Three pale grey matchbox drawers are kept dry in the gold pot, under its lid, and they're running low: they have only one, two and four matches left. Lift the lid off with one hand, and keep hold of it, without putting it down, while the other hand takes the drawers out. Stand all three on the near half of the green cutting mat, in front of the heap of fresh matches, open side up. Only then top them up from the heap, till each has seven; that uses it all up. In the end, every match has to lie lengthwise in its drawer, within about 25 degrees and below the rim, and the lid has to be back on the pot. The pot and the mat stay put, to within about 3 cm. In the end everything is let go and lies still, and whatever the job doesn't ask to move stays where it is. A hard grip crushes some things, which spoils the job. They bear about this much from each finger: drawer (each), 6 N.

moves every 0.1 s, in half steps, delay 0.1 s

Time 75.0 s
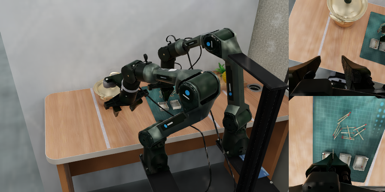C532 R523677518498600503594501534001 L481657470480592533585500553060

R485484479500516506500
R487490486501512504500
R489494488499508502500
R489498488499506502500
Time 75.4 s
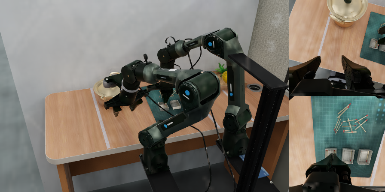C532 R522677514498600502596502527001 L481657470480592533585500553060

R491500489498506501500
R493504488498506499500
R493506488498506499500
R492502491
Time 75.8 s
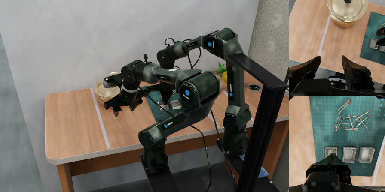C532 R522678513499600501597501525001 L481657470480592533585500553060

R491498495
R490494497
R492494498
R492494498
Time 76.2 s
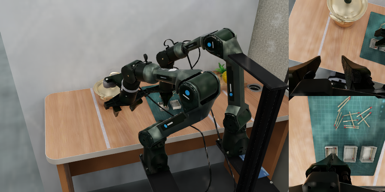C532 R522679512499600501597501524001 L481657470480592533585500553060

R492494500
R492494500
R494494500
R495494503
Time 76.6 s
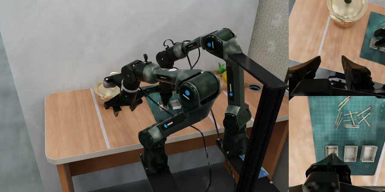C532 R522679512499600501597501524001 L481657470480592533585500553060

R495494503
R497494503
R498496501
hold
